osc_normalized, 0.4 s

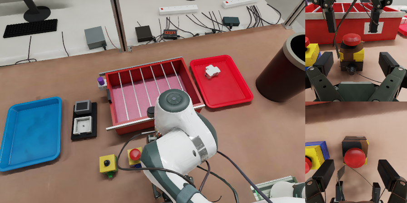R 298 -92 110, -2 0 -100, -9 -100 0, 82. L 224 -90 91, 96 -13 -24, -13 -99 2, 83. Camera 143 -7 790, 47 -10 -88, -22 -98 -1

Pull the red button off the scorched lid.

[0.001, -0.003, 0.002, 0.000, 0.000, 0.000, -1.00, 0.027, 0.002, -0.064, -0.003, -0.002, 0.002, -1.00]
